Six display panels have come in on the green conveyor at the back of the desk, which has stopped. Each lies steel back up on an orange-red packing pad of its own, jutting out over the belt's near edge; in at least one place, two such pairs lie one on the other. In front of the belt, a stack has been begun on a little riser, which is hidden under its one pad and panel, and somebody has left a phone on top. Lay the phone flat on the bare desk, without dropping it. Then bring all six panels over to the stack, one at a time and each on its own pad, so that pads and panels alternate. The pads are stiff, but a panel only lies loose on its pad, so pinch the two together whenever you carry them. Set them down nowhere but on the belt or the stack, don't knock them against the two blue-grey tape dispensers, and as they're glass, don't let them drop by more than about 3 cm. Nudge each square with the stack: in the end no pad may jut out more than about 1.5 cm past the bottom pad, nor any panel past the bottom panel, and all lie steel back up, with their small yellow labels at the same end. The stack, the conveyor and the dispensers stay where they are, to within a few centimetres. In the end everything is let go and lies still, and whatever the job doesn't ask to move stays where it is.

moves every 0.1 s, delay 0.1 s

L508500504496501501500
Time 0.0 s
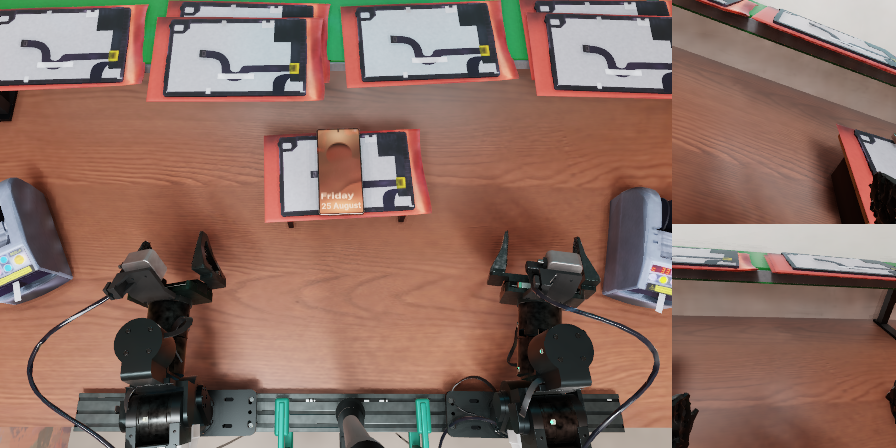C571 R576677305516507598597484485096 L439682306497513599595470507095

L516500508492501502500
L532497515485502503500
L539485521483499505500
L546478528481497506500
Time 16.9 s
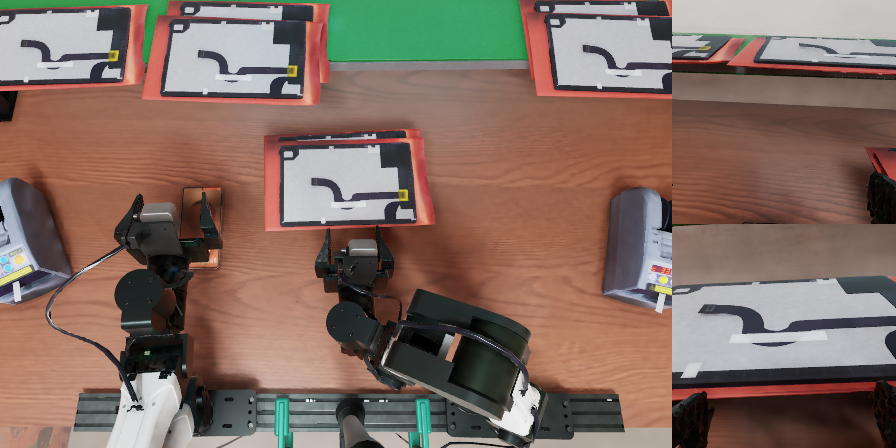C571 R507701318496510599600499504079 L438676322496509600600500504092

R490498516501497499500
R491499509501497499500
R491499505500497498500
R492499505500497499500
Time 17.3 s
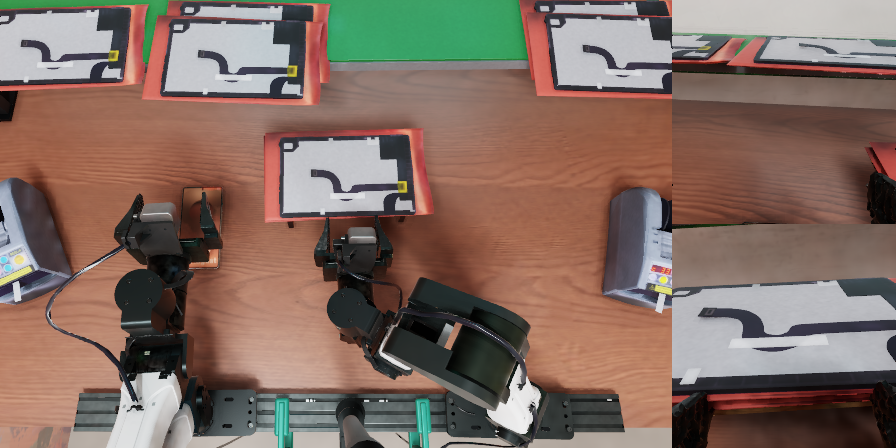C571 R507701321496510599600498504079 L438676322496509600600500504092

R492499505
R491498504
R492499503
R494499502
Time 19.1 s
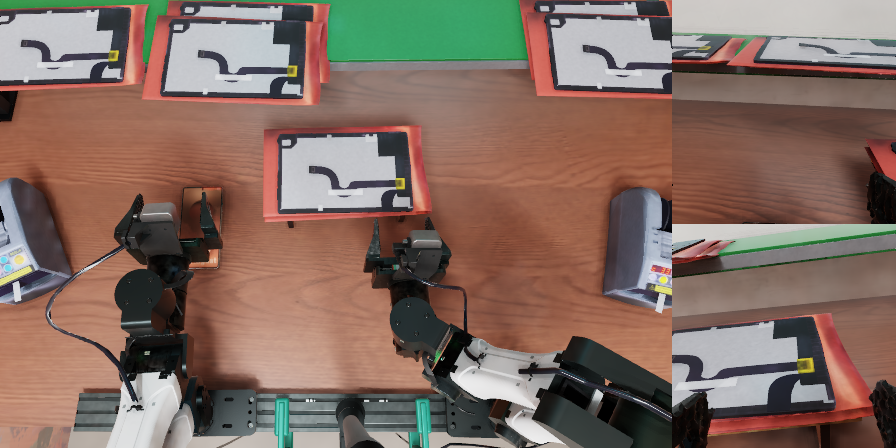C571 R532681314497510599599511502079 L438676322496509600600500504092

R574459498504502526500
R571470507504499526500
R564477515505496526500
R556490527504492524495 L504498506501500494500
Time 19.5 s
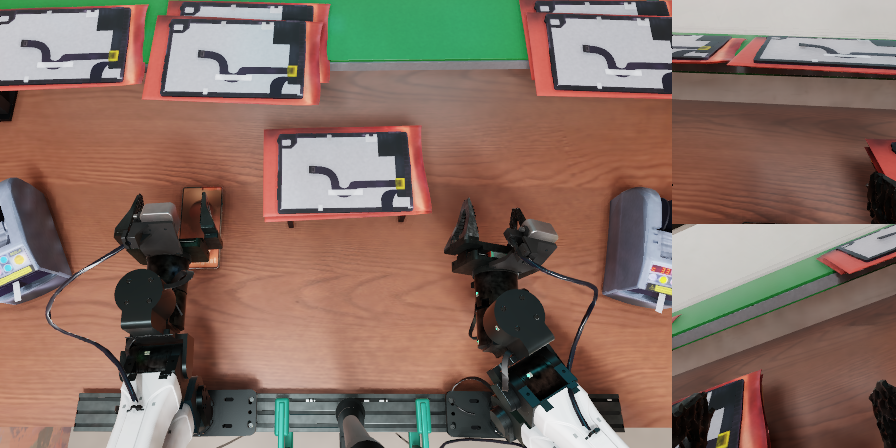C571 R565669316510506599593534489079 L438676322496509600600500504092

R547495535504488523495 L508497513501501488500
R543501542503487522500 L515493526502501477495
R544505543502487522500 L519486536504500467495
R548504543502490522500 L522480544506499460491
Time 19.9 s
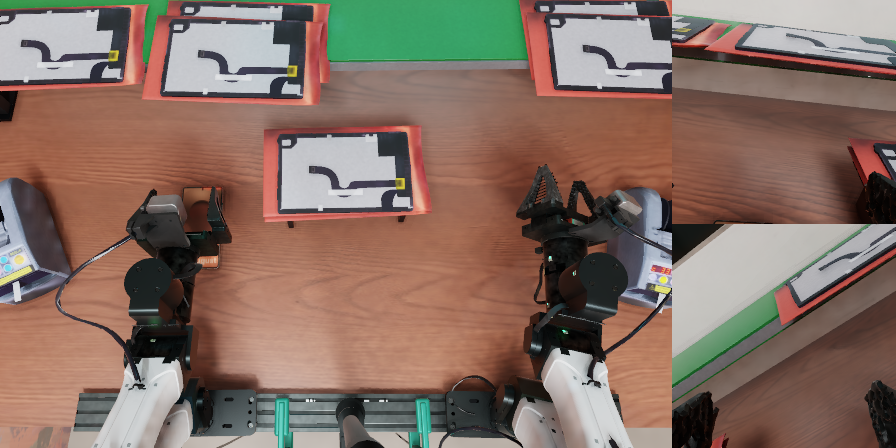C571 R588671330508505600584553490075 L444678328502511599599483500088

R552501542503492522500 L522481545506498455493
R553498541504495521500 L521482545505498454490
R554499540504497520500 L521483544505498454493
R542497530504498516500 L516484536505498461494
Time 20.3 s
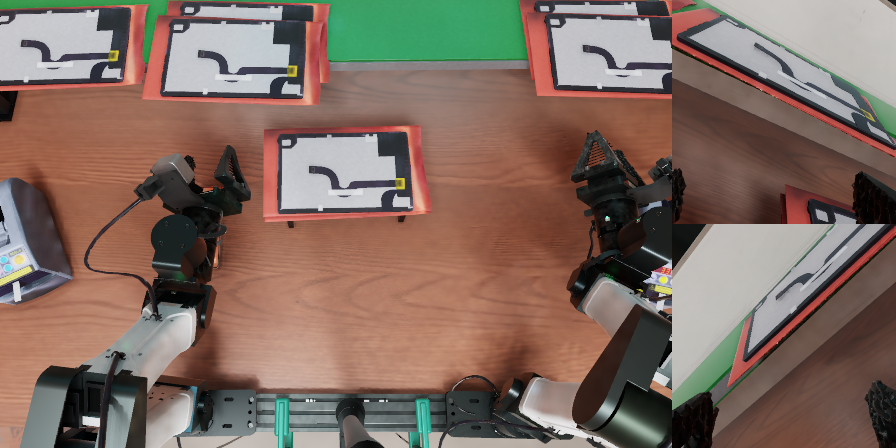C571 R608674345504505600572569494075 L453675343506507600583444499076

R532496522504499513500 L512486528504498468500
R516493511503500508500 L504488516503497479500
R508493505503501505500 L500489509503498487500
R503493500502501503500 L498489505503498493500
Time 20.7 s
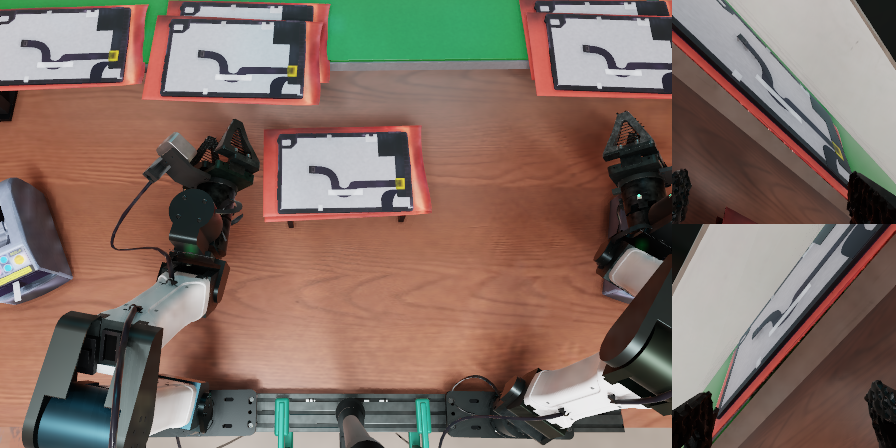C571 R615674351502504600565576496075 L457674348506505600567426499073

R503495500502502502500 L498490505503498496500
R504494499502502502500 L498490505503498497500
R504494499502503502500 L498490505503498498500
R504495500502503501500 L499492504
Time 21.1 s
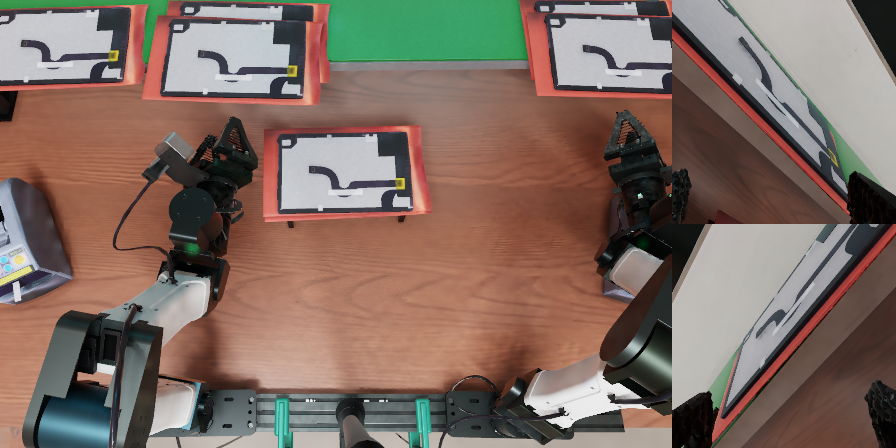C571 R615674351501503600564577497075 L456673349505503600564423499073

R504495500 L500496502
R503497500
R503498500
R502498500
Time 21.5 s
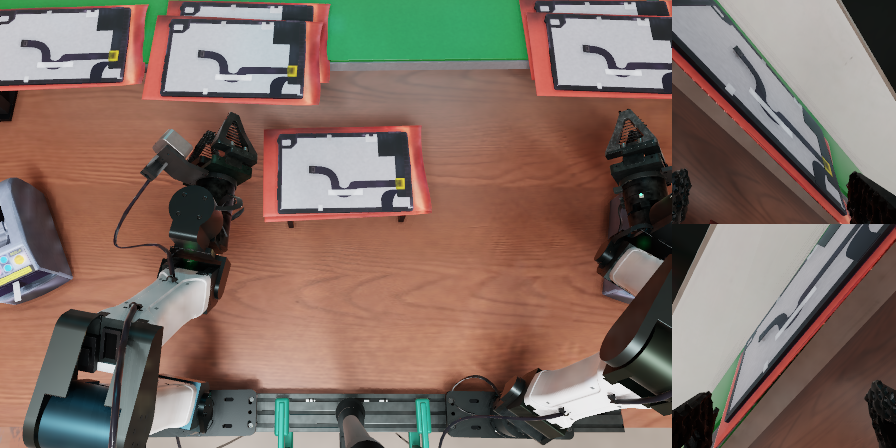C571 R616673351502502600563578497075 L456672350504502600564423499073

R501498500
hold
hold
hold
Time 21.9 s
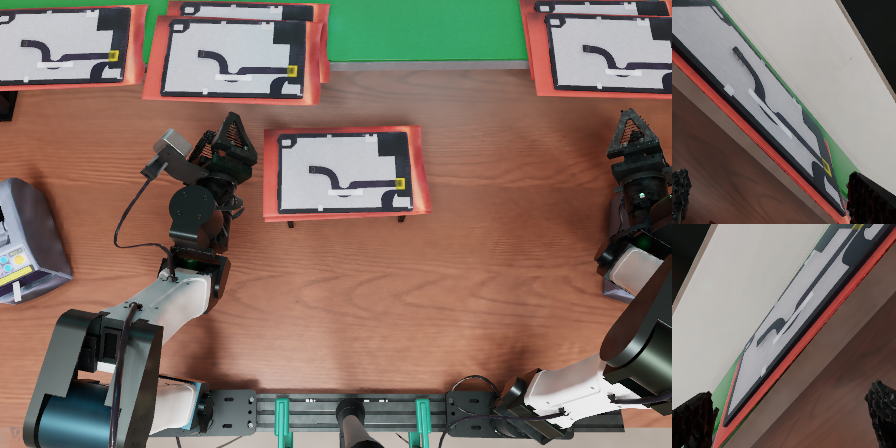C571 R616673351503502600563577496075 L456672350504502600564423499073

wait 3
L500502505500501490500
L500504511499501479500
L501508521498501459500
L500510527497500443500
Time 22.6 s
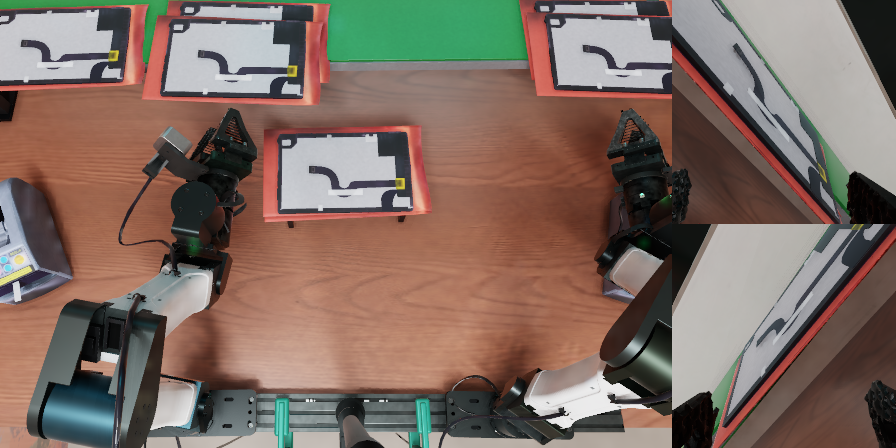C571 R616673351504502600563577496075 L457673353504501600551414499073

L501510533497501446500
L500508536498501455500
L498503534499501471490
L497501531499501483490
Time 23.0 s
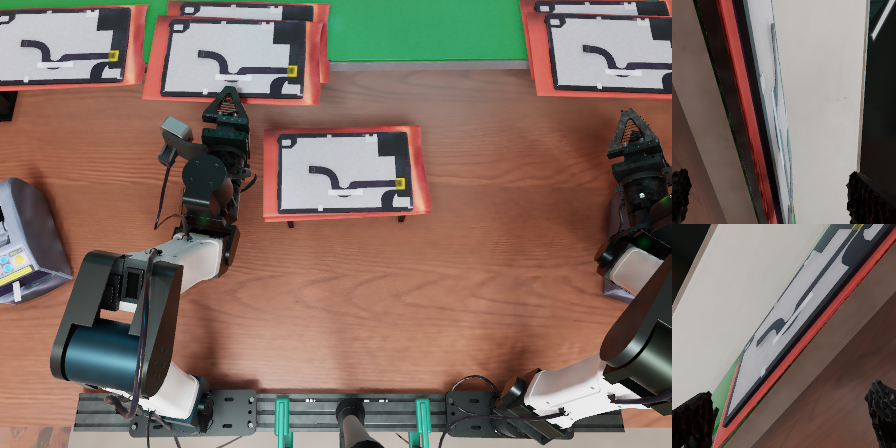C571 R616673351504502600563577496075 L459675365504501600507400501068

L497501519499501492474
L496504509499501496479
L496506502498501498490
L495505501
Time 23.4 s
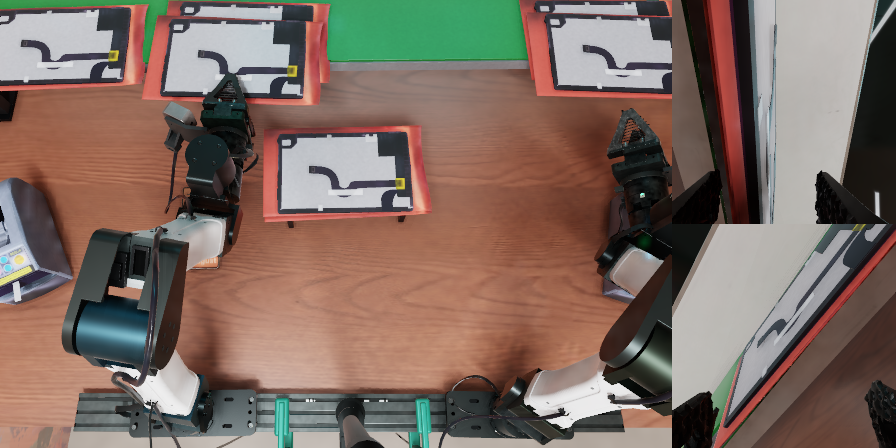C571 R616673351504502600563577496075 L459675370505500600500400500043

L495504501
L495504501
L497503500498501500479
L499502500499501500479
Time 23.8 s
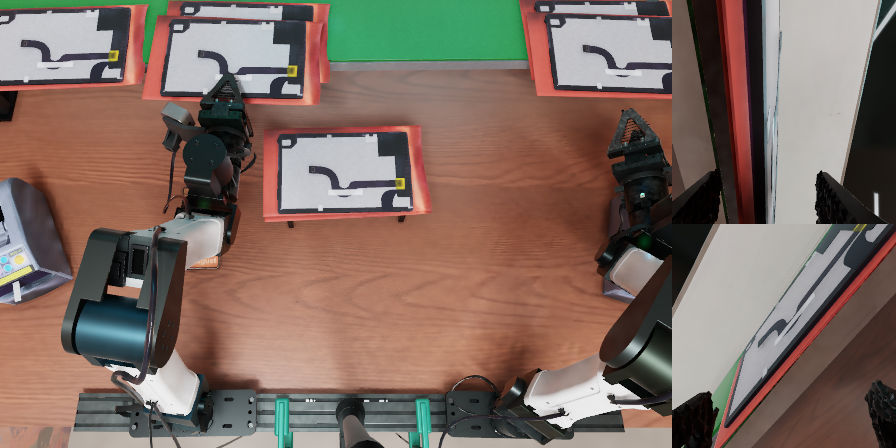C571 R616673351504502600563577496075 L458675370505501600500400501033

L500499499500500500474
L500498498500500500483
L499496497500500500488
L499495495500500500493
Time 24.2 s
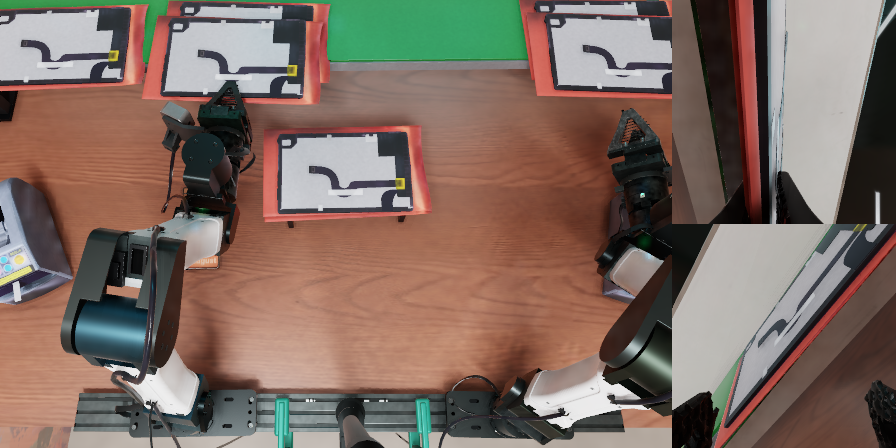C571 R616673351504502600563577496075 L458675370505501600500400501008

L499485495500500500494
L500475494500500500494
L507470484501499500494
L514467475503498500494
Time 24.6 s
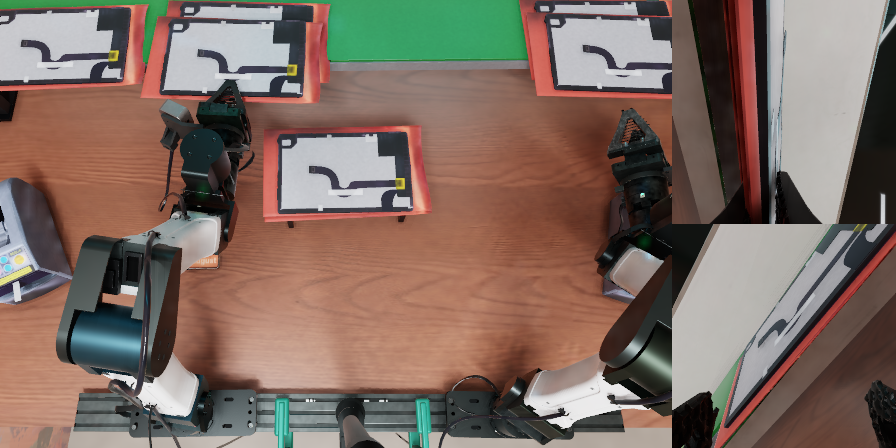C571 R616673351504502600563577496075 L458673369506506600500400506007

L527471456504496500494
L539475440505495499494
L543479431505493499494
L537483430505490499495
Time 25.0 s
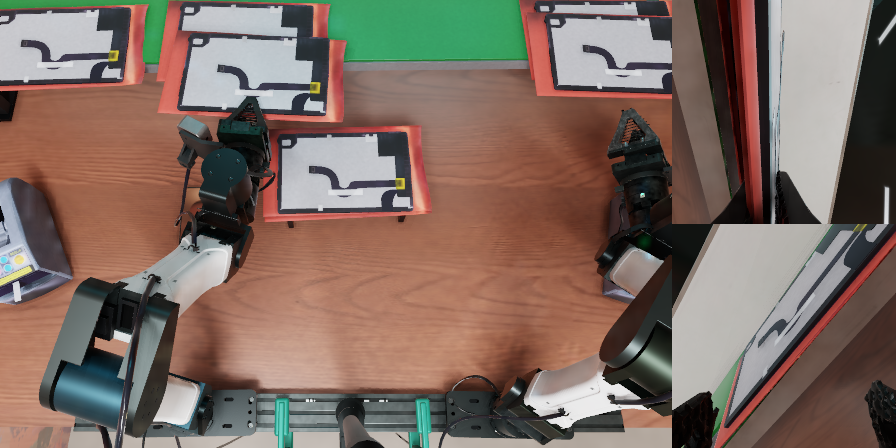C571 R616673351504502600563577496075 L473669354509506599501400506007

L532492431504488499495
L529500433503486499495
L527517442502486499495
L525529449501486498495
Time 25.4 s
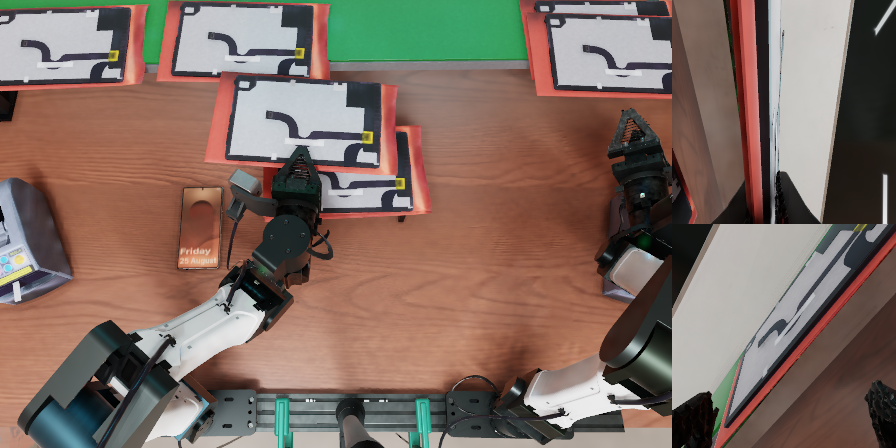C571 R616673351504502600563577496075 L492669333508502600501400502007

L522547461498486500495
L521559466495488502495
L512548474496489502495
L507531480498491499495
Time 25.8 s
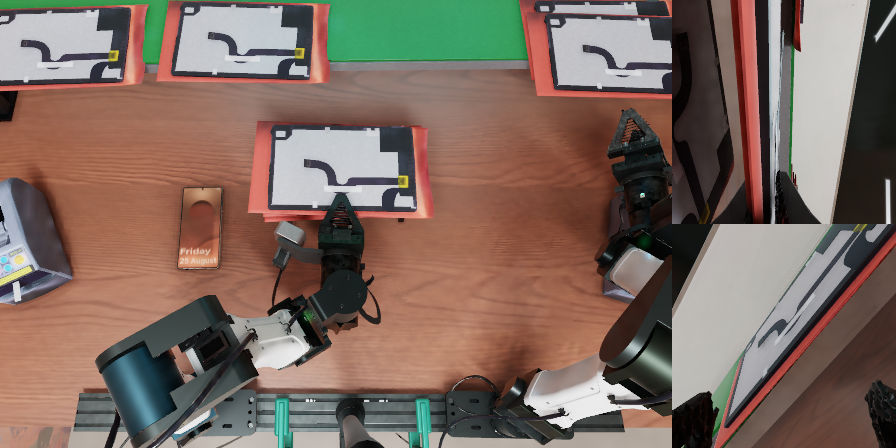C571 R616673351504502600563577496075 L504688321503507600505400507007

L500507489502492496495
L498495494503493495495
L496492497503494496495
L497493497502496497495
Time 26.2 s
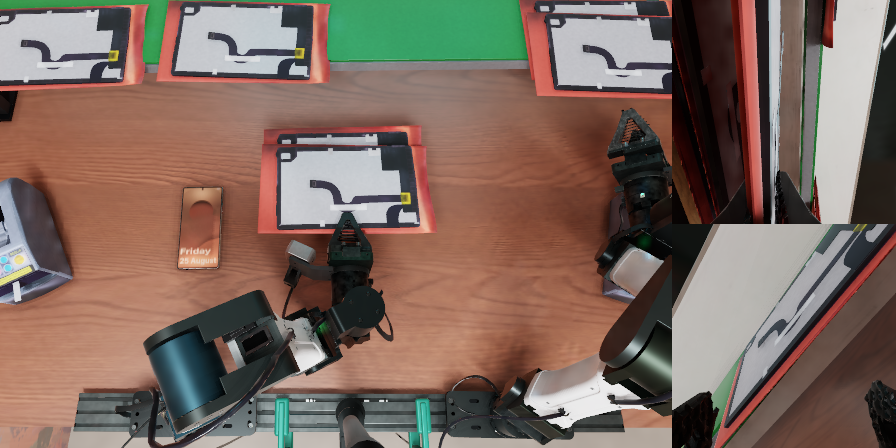C571 R616673351504502600563577496075 L505691320499507600503400507007

L498494496502497498495
L498494496501497498495
L498495497501497499495
L498496498
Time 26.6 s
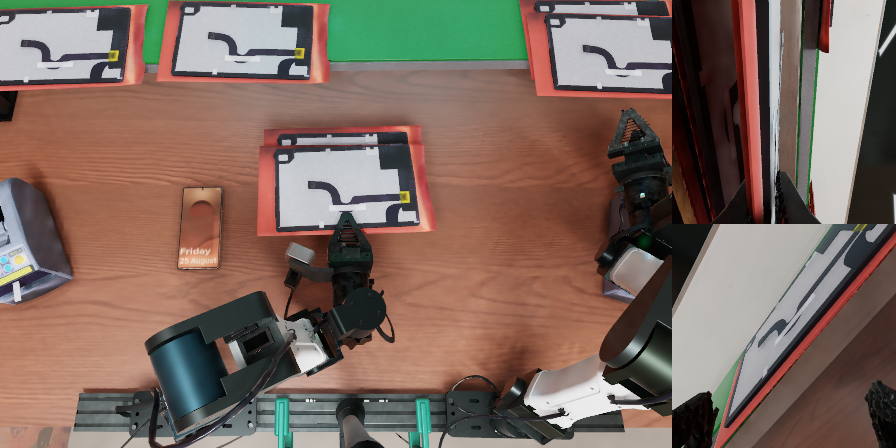C571 R616673351504502600563577496075 L505691319497507600502400507007

L499495499
L500496500
L501496500
L501497500
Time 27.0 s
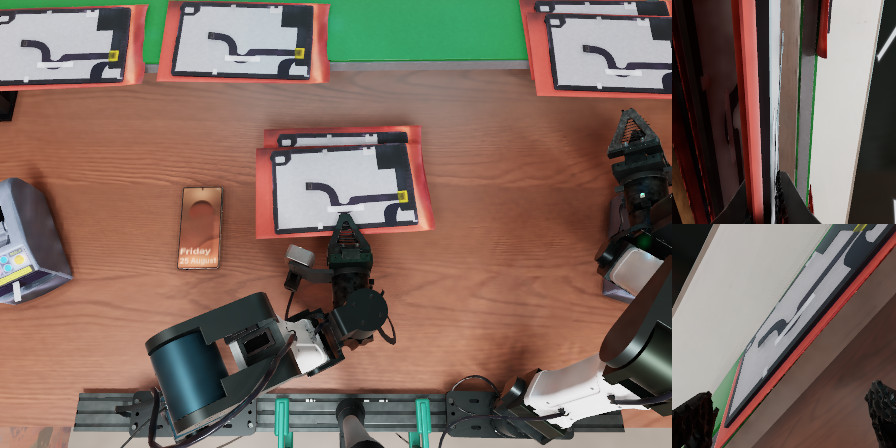C571 R616673351504502600563577496075 L504690319495506600502400506007

L501497500
L500497500
L500497500
hold
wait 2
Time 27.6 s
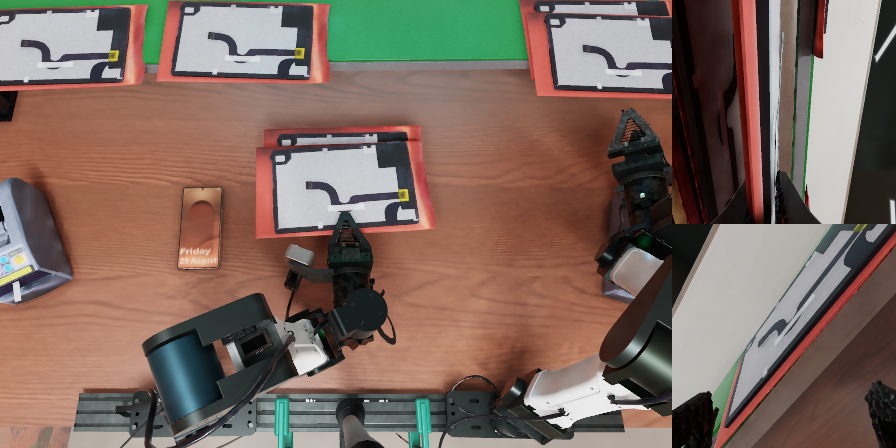C571 R616673351504502600563577496075 L504689319495506600501400506007

hold
L502505500500501500495
L503508500500502500495
L504513500
L504521500499503503495
L503524499498503505509
L502522499498502505500
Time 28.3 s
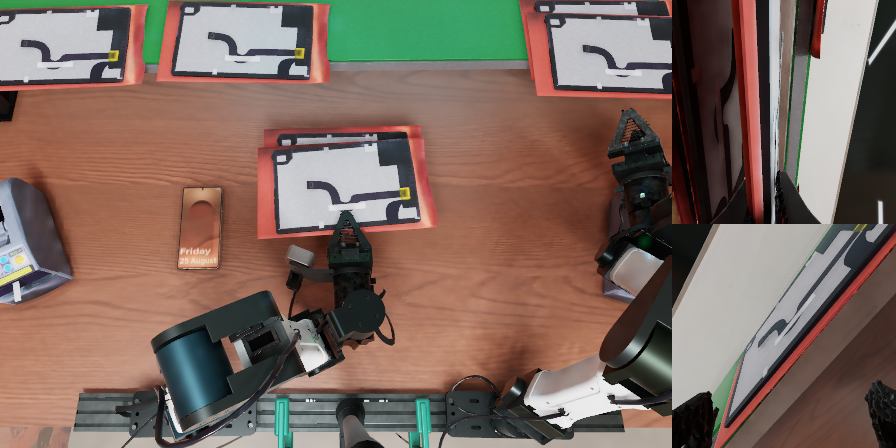C571 R616673351504502600563577496075 L505690319496504600497400504007

L501523499498502505519
L501527499498502505519
L501529497497502508532
L501527495497502511522
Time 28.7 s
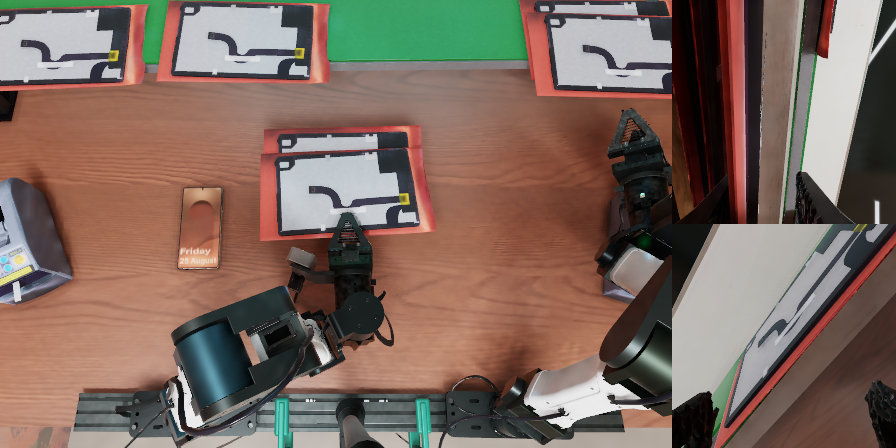C571 R616673351504502600563577496075 L505694319496504600496400503037

L500521485497502524531
L500519476496502537522
L497518466495501556523
L491518461495499570513
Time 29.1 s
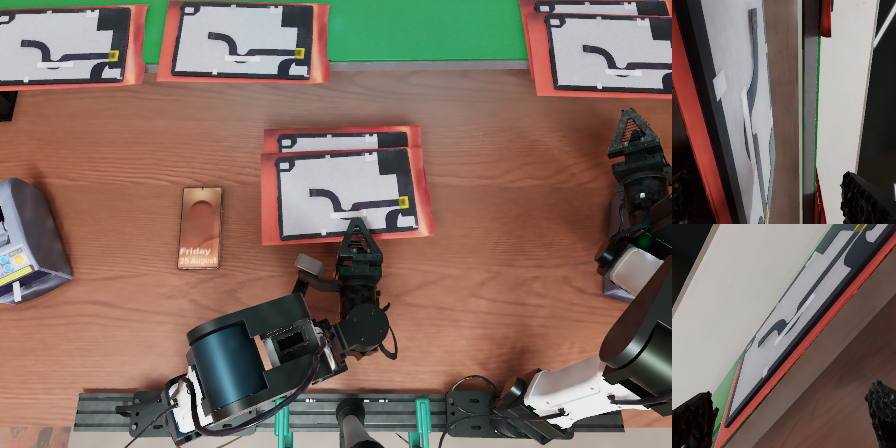C571 R616673351504502600563577496075 L509695313500504600519402504074

L487513466496499579506
L484507473497499583500
L484505486497499585500
L485506494497500585500
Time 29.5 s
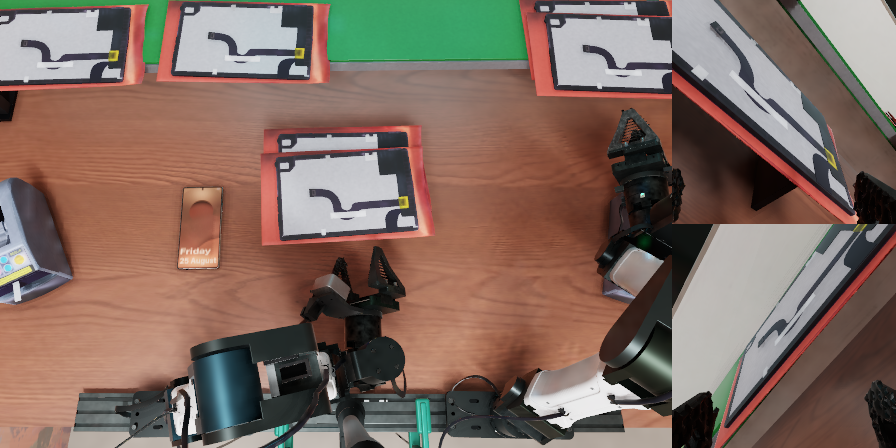C571 R616673351504502600563577496075 L509696303499505600581441504080

L488508507497500569500
L493511515497501552500
L495513513497501534500
L496516509497501524500
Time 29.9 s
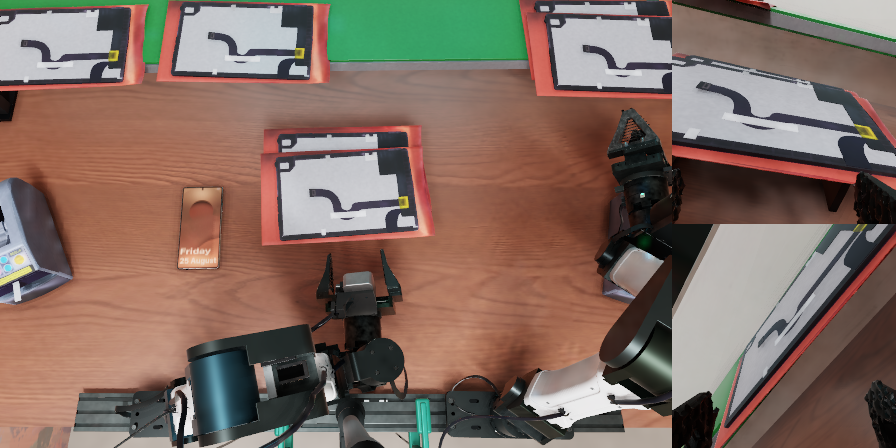C571 R616673351504502600563577496075 L507695305495504600599488505080

L498515504498501516500
L498515504498501511500
L497516503498501510500
L497516503498501508500
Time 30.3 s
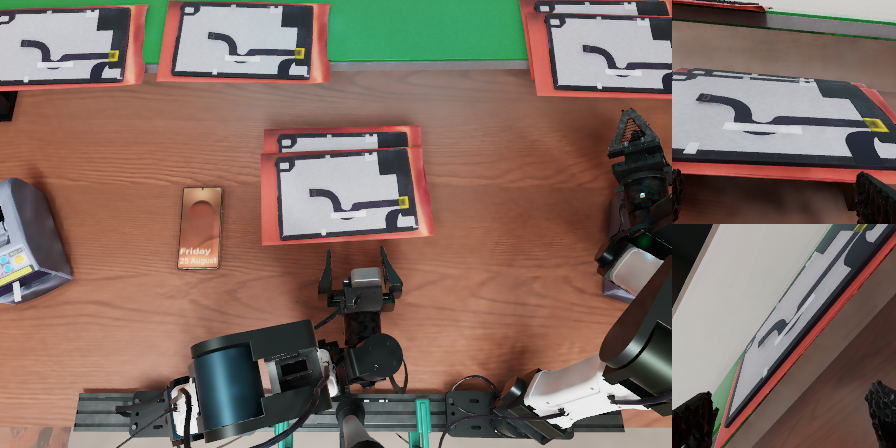C571 R616673351504502600563577496075 L508695306496504600600496505080

L497513503498501506500
L497507502499500503500
L498504500
L498504499
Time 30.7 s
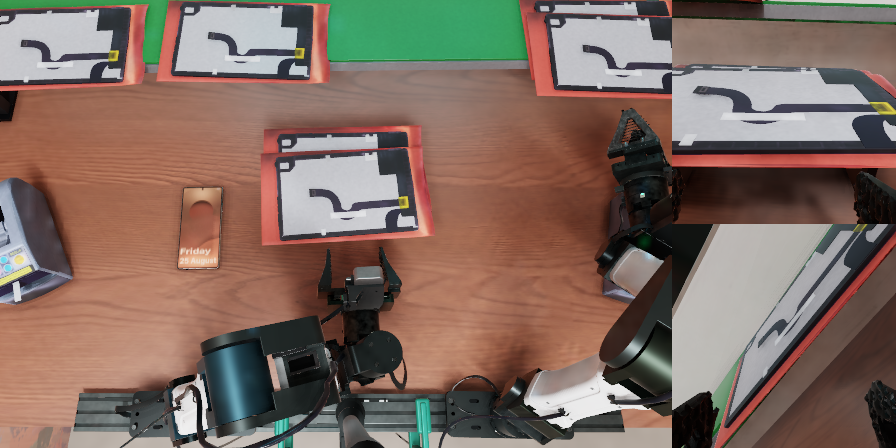C571 R616673351504502600563577496075 L507698306496505600600500504080

L498502499
L498501499
hold
hold
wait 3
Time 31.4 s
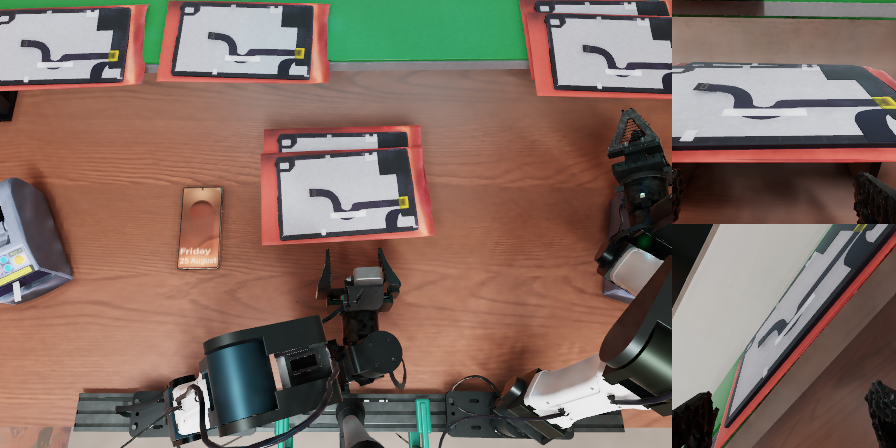C571 R616673351504502600563577496075 L507699306496506600600501504080

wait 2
L500501505
L500502510
L499502515
L500502518
L503500520
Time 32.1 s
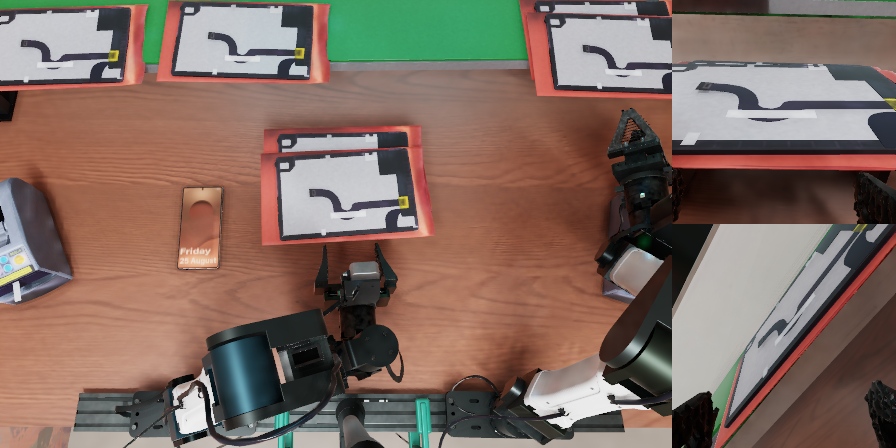C571 R616673351504502600563577496075 L506700310495506600600500505080

L504498522
L504496526
L505496527
L505496526
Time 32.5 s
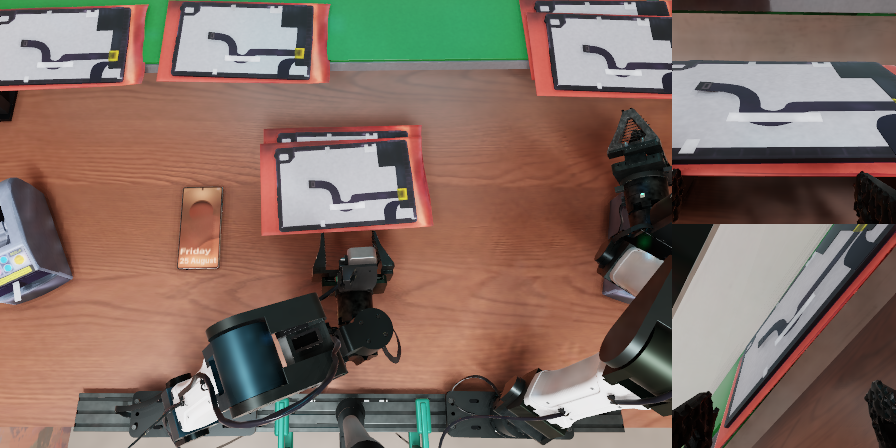C571 R616673351504502600563577496075 L505700316494506600600501506080

L506497526
L506497519
L506498512
L506498507
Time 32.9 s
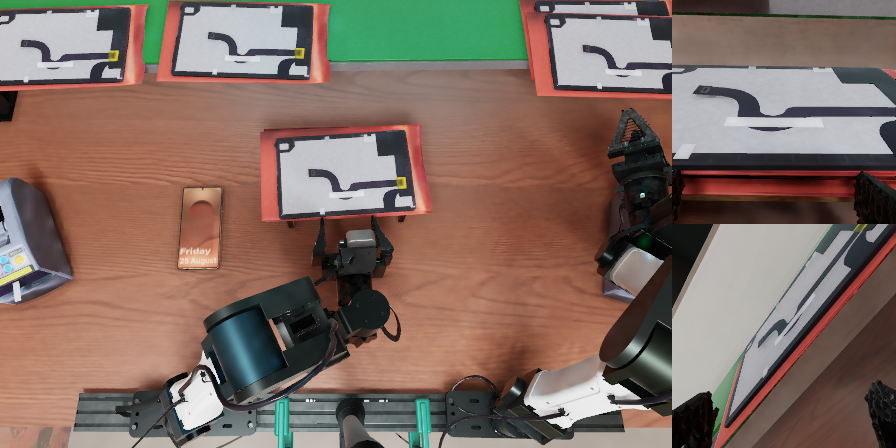C571 R616673351504502600563577496075 L505700321494506600600501505080

L506498506
L506498506
L506498506
L506498505
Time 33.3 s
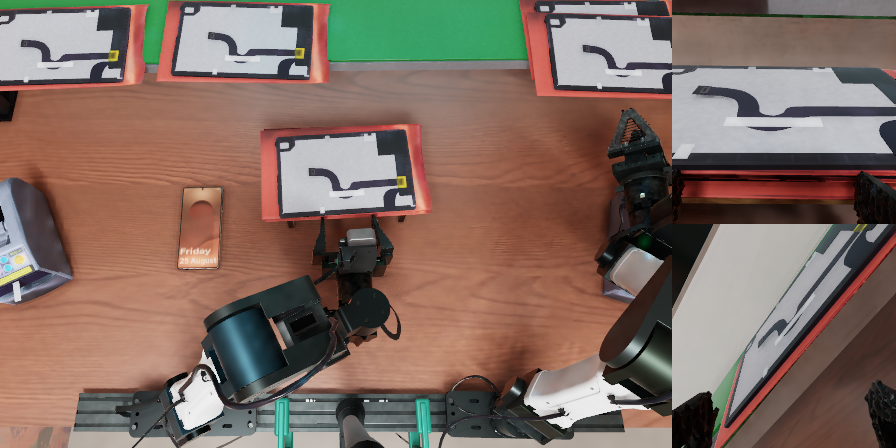C571 R616673351504502600563577496075 L505700322495506600600501505080

L505498503
L503498501
L502499500
hold
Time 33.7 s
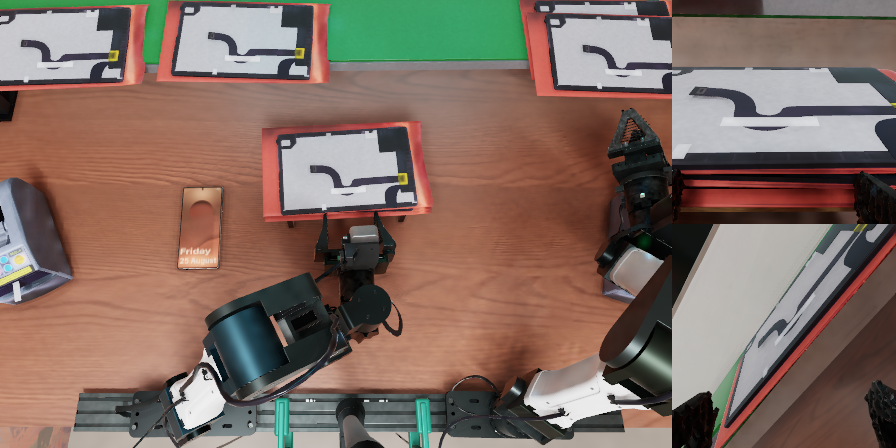C571 R616673351504502600563577496075 L506699322496506600600502504080

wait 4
L499493492
L499488483
L485470476501500493500
L472451471502500485500
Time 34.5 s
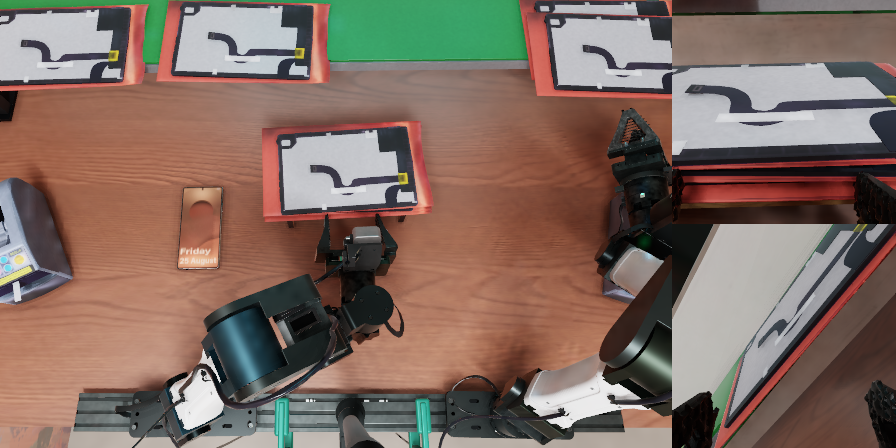C571 R616673351504502600563577496075 L507698320498508600600504501080

L454437474503498476500
L447433478503497470500
L443446498503498467500
L444459517504499464500
